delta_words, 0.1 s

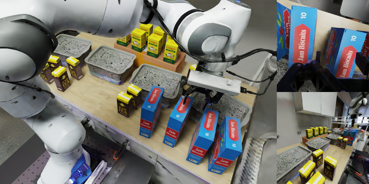R 210 535 439, -10 99 -11, -95 -6 30, 65. Camera 790, 2 73 68, 100 -2 0

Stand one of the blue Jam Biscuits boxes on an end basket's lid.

R right 50 up 4 near 25 tipright 1 open 1
